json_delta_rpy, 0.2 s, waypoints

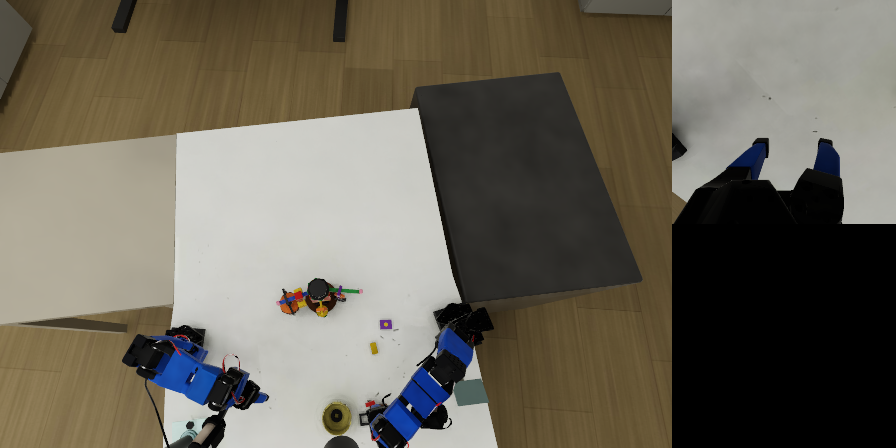R -160 -106 58, -2 3 -100, -99 -12 2, 22. L -85 148 93, -2 -3 -100, -58 -82 4, 45. Camera -25 -43 894, 33 -1 -94, -8 -100 -1

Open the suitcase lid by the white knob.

{"right": {"position": {"x": -5.6, "y": -1.1, "z": 6.8}, "grip": 0.20}, "left": {"position": {"x": 0.9, "y": -0.2, "z": -0.8}, "rotation": {"roll": 0.1, "pitch": -0.1, "yaw": 0.9}, "grip": 0.40}}
